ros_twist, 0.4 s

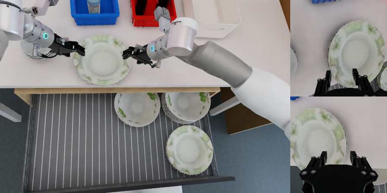R 500 111 94, 27 34 -90, -10 -92 -38, 47. L 512 301 91, 20 -40 -90, -10 -92 38, 47. Camera 150 195 728, 32 -18 -93, -5 -98 17

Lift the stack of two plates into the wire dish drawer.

right_twist: {linear: {x: 0.005, y: 0.008, z: 0.001}, angular: {x: 0.00, y: 0.00, z: 0.00}}
right_gripper: {position: 0.047}
left_twist: {linear: {x: 0.020, y: 0.019, z: 0.002}, angular: {x: 0.01, y: 0.00, z: 0.00}}
left_gripper: {position: 0.047}
